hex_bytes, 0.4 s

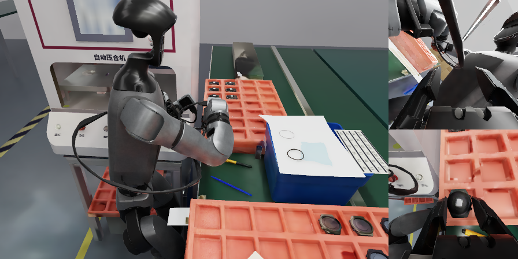R 66 527 800, 4 73 68, 100 1 -7, 44. L -56 425 719, 24 -39 -89, -56 -80 20, 62. Camera 606, 0 55 83, 100 0 0

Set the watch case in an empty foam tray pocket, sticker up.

7BE8008408027FE7FFA7880080080080080080037C
